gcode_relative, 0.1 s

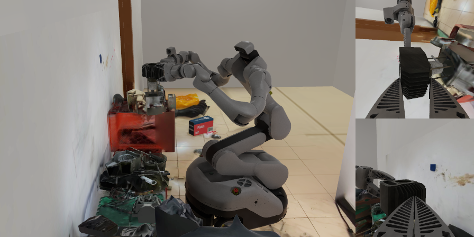R 478 -262 511, 81 59 -5, 59 -81 4, 0. L 506 -117 507, 30 -93 -21, -9 19 -98, 71. Camera 1066 1746 934, -32 -88 -34, -94 35 0

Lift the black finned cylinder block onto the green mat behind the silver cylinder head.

T1 G91 G1 X0.5 Y3.2 Z23.5 A1.4 B-3.6 C0.2 S0.0
T2 G91 G1 X0.2 Y3.9 Z21.1 A-1.8 B0.3 C-0.1 S29.6
